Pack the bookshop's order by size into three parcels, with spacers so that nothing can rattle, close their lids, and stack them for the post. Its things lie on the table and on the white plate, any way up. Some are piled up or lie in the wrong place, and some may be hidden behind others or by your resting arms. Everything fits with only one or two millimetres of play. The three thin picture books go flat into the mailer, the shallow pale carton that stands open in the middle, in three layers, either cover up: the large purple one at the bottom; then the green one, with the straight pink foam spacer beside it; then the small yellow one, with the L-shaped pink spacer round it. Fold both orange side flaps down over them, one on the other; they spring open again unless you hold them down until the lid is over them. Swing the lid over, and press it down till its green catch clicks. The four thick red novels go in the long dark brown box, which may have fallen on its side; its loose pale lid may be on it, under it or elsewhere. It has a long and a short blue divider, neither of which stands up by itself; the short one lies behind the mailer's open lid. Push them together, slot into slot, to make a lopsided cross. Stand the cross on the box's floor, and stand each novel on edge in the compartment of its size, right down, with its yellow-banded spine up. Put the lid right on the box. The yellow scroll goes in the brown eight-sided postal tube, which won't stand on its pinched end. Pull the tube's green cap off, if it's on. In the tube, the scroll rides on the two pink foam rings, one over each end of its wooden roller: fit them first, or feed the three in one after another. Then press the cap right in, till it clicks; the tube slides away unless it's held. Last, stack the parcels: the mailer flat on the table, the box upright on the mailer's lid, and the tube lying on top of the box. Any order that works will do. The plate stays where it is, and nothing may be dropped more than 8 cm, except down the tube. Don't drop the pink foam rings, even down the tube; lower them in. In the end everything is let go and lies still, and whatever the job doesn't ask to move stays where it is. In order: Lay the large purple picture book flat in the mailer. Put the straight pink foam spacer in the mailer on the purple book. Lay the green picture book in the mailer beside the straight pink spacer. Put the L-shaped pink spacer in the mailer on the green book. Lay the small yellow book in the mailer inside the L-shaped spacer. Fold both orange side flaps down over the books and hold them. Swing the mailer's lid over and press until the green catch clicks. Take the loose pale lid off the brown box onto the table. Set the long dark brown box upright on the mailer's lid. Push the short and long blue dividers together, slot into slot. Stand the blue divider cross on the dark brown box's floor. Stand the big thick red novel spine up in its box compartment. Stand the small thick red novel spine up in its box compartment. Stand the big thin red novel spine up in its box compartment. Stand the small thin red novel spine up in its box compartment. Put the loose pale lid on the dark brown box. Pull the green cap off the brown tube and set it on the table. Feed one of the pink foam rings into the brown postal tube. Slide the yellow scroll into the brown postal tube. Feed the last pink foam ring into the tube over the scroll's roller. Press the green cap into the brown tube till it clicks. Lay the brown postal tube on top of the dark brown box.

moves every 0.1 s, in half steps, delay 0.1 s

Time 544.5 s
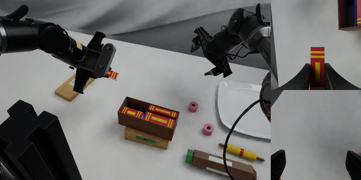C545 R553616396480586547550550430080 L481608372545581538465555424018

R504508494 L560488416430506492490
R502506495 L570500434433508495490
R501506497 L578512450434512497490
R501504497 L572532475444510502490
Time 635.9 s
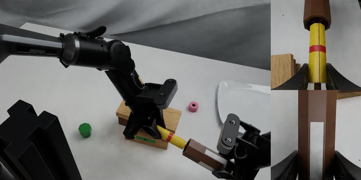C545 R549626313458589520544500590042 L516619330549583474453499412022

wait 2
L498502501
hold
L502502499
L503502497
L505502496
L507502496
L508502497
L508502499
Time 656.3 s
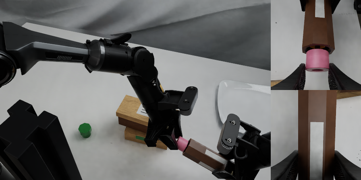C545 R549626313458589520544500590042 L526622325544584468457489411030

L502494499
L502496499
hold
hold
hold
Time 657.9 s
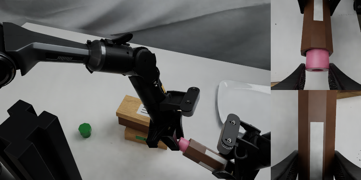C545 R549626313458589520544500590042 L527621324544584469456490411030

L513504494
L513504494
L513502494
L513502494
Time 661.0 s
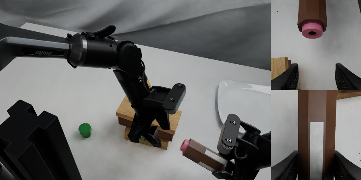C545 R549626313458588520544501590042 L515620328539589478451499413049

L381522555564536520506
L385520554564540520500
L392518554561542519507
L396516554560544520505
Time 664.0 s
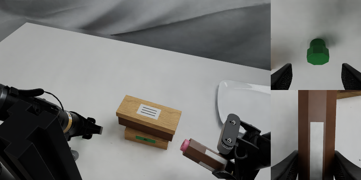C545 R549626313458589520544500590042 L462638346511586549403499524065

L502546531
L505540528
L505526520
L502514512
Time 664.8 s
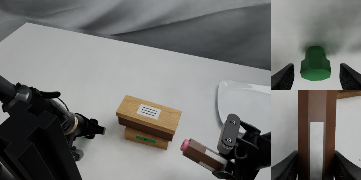C545 R549626313458589520544500590042 L462647351510587549403498523060

hold
hold
L501500502502498499493
L501500502502498499493
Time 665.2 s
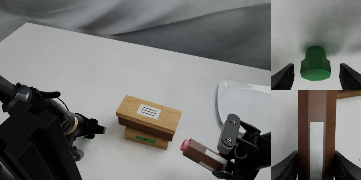C545 R549626313458589520544500590042 L462647352510587549402499522058

hold
hold
hold
hold
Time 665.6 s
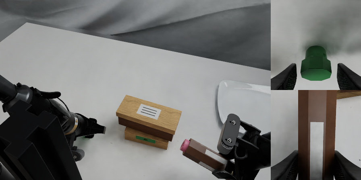C545 R549626313458589520544500590042 L462647352510587549402500521053

L498498501501500502492
L498498501500500500492
hold
hold
hold
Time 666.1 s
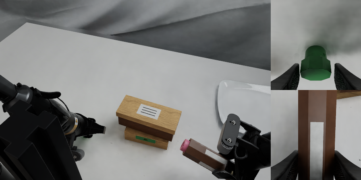C545 R549626313458589520544500590042 L462647352510587549402500521045

hold
L500498500500500500480
L500500500500500500480
L500498500500500500489
L501498502500500500490
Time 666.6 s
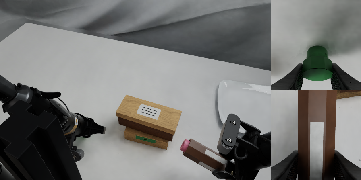C545 R549626313458589520544500590042 L462647352510587549402499521036

L501500502500500500490
hold
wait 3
L502486499
L502474499
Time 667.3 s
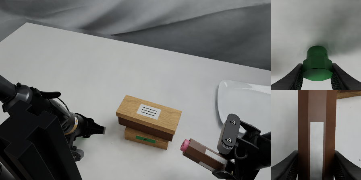C545 R549626313458589520544500590042 L462647352510587549402499522036

L504462499496482489490
L506456500491464480490
L512456492484450472490
L516458486480446467490
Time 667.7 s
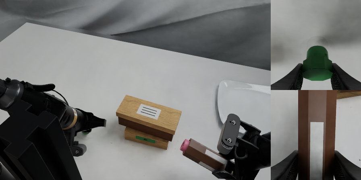C545 R549626313458589520544500590042 L463641352511587548401507510036

L523464475472448467490
L531470468468450467490
L543478460460454469490
L552482453456456471490
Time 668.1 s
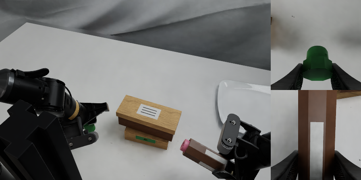C545 R549626313458589520544500590042 L467635348514591538405523479036

L563484449452458472490
L570488446449462473490
L581490445447464474490
L589488444445466474490
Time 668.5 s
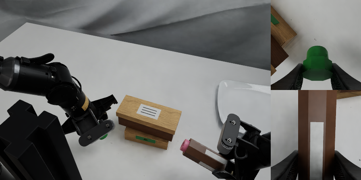C545 R549626313458589520544500590042 L477632341522596518418528450036

L598482446444470473490
L603476448444472471490
L609470454444474471490
L614466457443474469490
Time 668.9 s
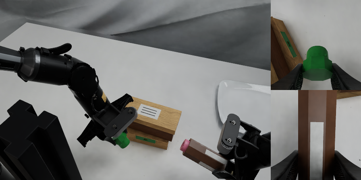C545 R549626313458589520544500590042 L492629333535593494432521430036

L617462466445474468490
L619458472444476466490
L604458483454478469490
L590462491461482473490
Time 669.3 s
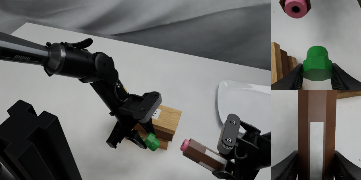C545 R549626313458589520544500590042 L511624328553581473446508416036

L562470496473488482490
L544480500481492487490
L523488500489494493490
L513494500494496496490
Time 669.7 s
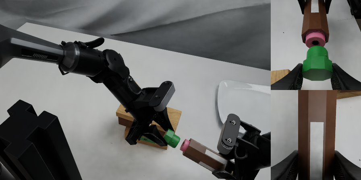C545 R549626313458589520544500590042 L520620328562571467452501412036

L506496500
L504498501
hold
hold
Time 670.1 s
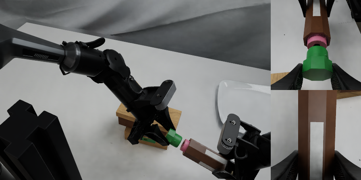C545 R549626313458589520544500590042 L521620327563570466453500412036

hold
hold
hold
hold
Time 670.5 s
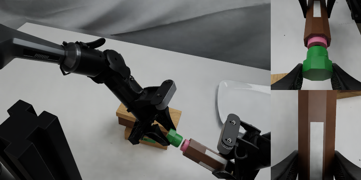C545 R549626313458589520544500590042 L522620327564569466453500412036

hold
L505500496
L510502492499502498490
L510502492
L512502492
L513502489499500498490
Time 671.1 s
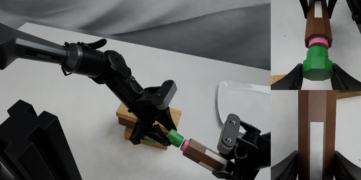C545 R549626313458589520544500590042 L522620328564569466454499411036

L517504488
L517504488501500496490
L514502493
L509502497
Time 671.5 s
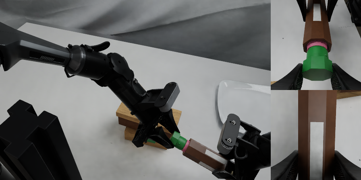C545 R549626313458589520544500590042 L524621326565568465453499412036

L505502496
L503502497
L503502497
L503502497
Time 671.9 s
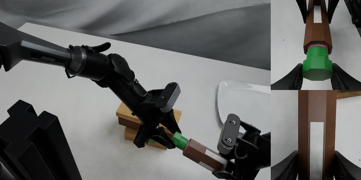C545 R549626313458589520544500590042 L525621326565567465453499412036

hold
hold
hold
hold
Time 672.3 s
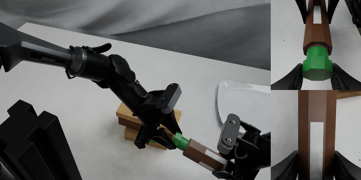C545 R549626313458589520544500590042 L525621326565567466453500412036

hold
L499502498
L501504497
L505504496
L509504495
L511504494
L513502494
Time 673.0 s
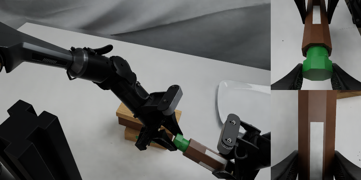C545 R549626313458589520544500590042 L526621325565567466453500412036

L509500495
L506500498
hold
hold
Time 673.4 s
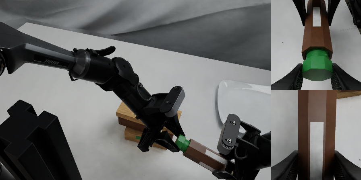C545 R549626313458589520544500590042 L527622324565567466453501412036

hold
L505500496
L511502494
L514502491
L516504490
L512502492
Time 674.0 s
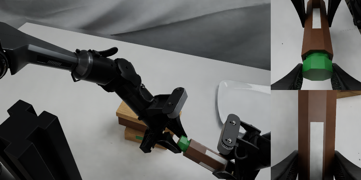C545 R549627313459589520544500590042 L528622324565568466453501412036

R496498501 L516502490
R494496500 L519500487
R494498500 L515500489
R496498499 L508500491
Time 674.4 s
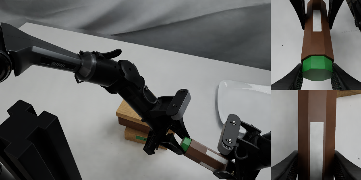C545 R550627313459589520545500589042 L530622323565568466453501412036

R496498499 L508500491
R496498499 L506500492
R496498499 L506500492
R496498499 L508500491
L506500492
L506500492
R496498501 L506500492
R496498501 L506500492
R496498499 L506498492
R496498499 L506498492
R496498501 L506498492
R496498501 L506498492
R496498501 L501498496
R496496501 L496496499
R496496501 L496496499
R496498501 L496498499499500498517
R496498499 L496498499499500498517
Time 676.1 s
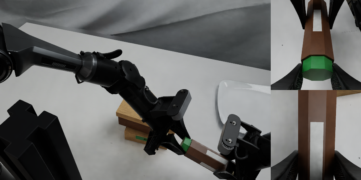C545 R550627313460589520545500589042 L530623323565568466454501411038

R496498501 L496496499500500500512
R504500501 L494498500
R513504500 L493500504
R512504498 L493500504
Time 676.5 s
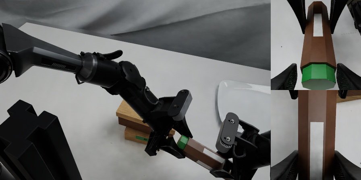C545 R548626314456588520544501590042 L531622322566567466454500411052

R510504499 L493500504
R508504499 L494500502
R506502500 L496500501
R504502501
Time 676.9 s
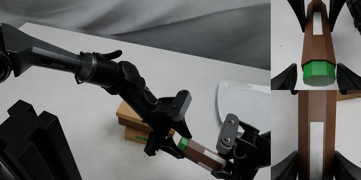C545 R548626313458588519543501590042 L530622322565567466453501412052

R505500502
hold
hold
hold
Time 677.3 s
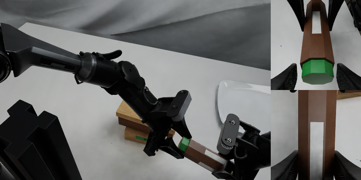C545 R549626313458589520544501590042 L530622322565568466453501412052

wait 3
L491496505
L482494510499502498500
L460484520
L443478526
R494492513501500497490 L441478556499490498500
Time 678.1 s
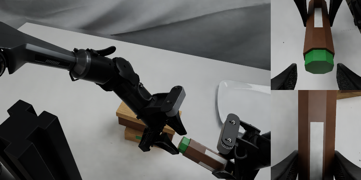C545 R549626313458589520544500590042 L526621325566567466454500411052

R490482527501498496490 L446482584500478500500
R480462553501498491490 L448488607500466500500
R469446572501498491490 L446490615501462502500
R454444581497498492490 L440492616499460503500
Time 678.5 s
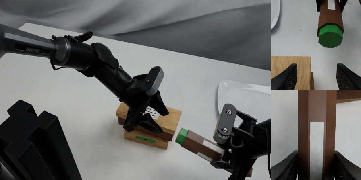C545 R548622320462590522543496590042 L517618339570567475466501406052

R443450581494498494490 L434492616499458503500
R432468578489500493490 L426494612498458501500
R425480576487502492490 L423494609498458501500
R416492571486504490490 L416494607499456503500
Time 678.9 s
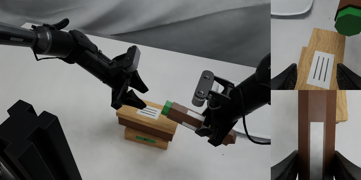C545 R539614335465591521542495590042 L505616358574567491488501401052

R411498566486504490490 L412494602499456503500
R406508559488506489490 L404494596499456503500
R404516554490506489490 L398494592498454501500
R414518540492506488490 L394494585500454500500
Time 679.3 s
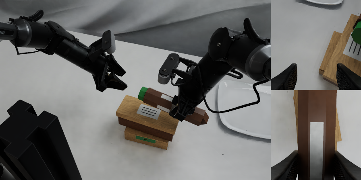C545 R524614347471594515544499590042 L490614374573568509512500401052

R426518530492506490490 L394496579501456502500
R449512517496504493490 L406496564499462503500
R465508510496502495490 L418498551498468501500
R482504502 L442500535498476501500
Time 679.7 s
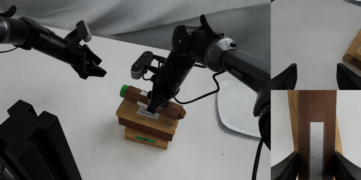C545 R513617352476596512546500589042 L473613386569568525534500406052

R491500499 L461500522500482500500
R495498498 L481500513500490500500
R497498497 L492500507
R497498497 L496500506
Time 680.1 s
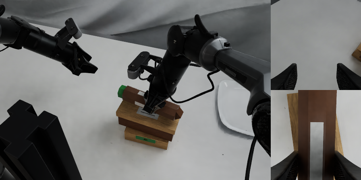C545 R512618353477597512547501588042 L467613389567568530541500409052

R497498497 L498500505
R495498498 L498500505
R497498497 L498500505
L498500505
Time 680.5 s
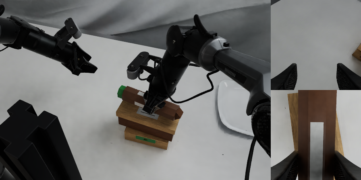C545 R511618353477597512547500588042 L467613389567568530541500409052

L499500504
hold
hold
hold
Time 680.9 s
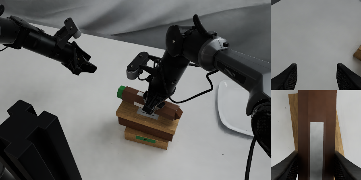C545 R511618353477597512547500588042 L466613389566568531543500409052

hold
R500506500
R501512502502500499490
R501518502
R499522503504502499490
R499518503
R499518503
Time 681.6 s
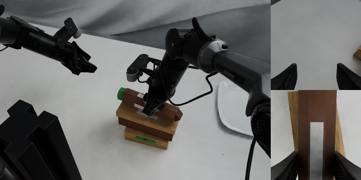C545 R511619352478597512547500588042 L466613389566568531543500410052

R499518504
R499514504
R499512504
R499510503
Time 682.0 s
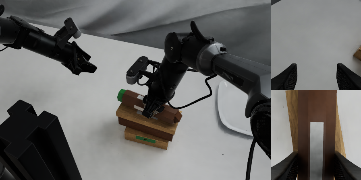C545 R511621352478597513547499588042 L466613389566568531543500410052

R499508503
R499508503
R499508503
R499508503
R500506500
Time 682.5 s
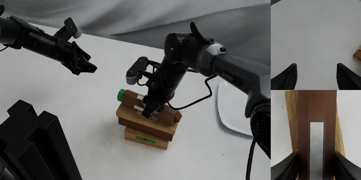C545 R511621353478597513547499588042 L466613389566568531543500410052

R500504500
hold
hold
R500502500500498500515
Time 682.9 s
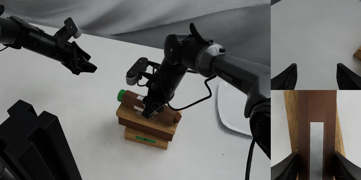C545 R511622353478597513547499588042 L466613389566568531543500410052

R500500500500500500515
R500500500498500501510
hold
hold
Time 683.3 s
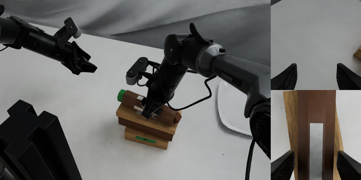C545 R511621353478596514548498588056 L466613390566568531543500410052

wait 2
R501502496
R501504496
R501504497
hold
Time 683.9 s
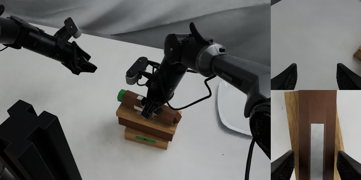C545 R511621353478597513548499588056 L466613390566568531543500410052

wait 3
R500488500
R500476500
R505446502504502501500
R512424504509504501500
R551430521510514503500
